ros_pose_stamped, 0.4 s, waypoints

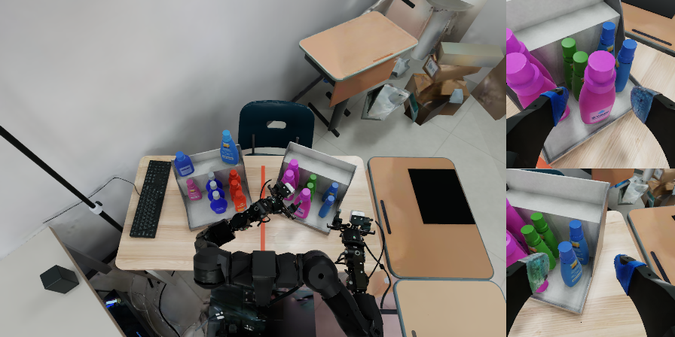R 251 -319 301, 93 -13 -34, -13 -99 0, 59. L 330 -127 267, 52 -74 -43, -82 -58 0, 60. Camera -180 11 1345, 51 3 -86, 3 -100 -2
right_pose: {position: {x: 0.2512, y: -0.3194, z: 0.3014}, orientation: {x: 0.816, y: -0.054, z: 0.574, w: 0.039}}
right_gripper: {position: 0.0594}
left_pose: {position: {x: 0.3297, y: -0.1266, z: 0.2666}, orientation: {x: 0.751, y: -0.389, z: 0.475, w: 0.244}}
left_gripper: {position: 0.0598}

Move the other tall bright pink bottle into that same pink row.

right_pose: {position: {x: 0.2513, y: -0.3199, z: 0.3017}, orientation: {x: 0.815, y: -0.055, z: 0.575, w: 0.040}}
right_gripper: {position: 0.0602}
left_pose: {position: {x: 0.3532, y: -0.1669, z: 0.2443}, orientation: {x: 0.750, y: -0.388, z: 0.476, w: 0.244}}
left_gripper: {position: 0.0605}
